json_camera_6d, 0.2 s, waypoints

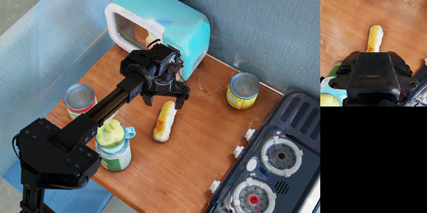R 8 -12 854, 2 46 89, 99 9 -7, 47. Camera 859, 0 -47 -88
{"arm": {"position": [0.008, -0.012, 0.854], "rotation": [0.115, -0.885, 0.450, 0.993, 0.094, -0.070], "gripper": 0.047}}

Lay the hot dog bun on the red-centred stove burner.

{"arm": {"position": [0.010, 0.012, 0.896], "rotation": [0.246, -0.850, 0.465, 0.969, 0.216, -0.116], "gripper": 0.048}}
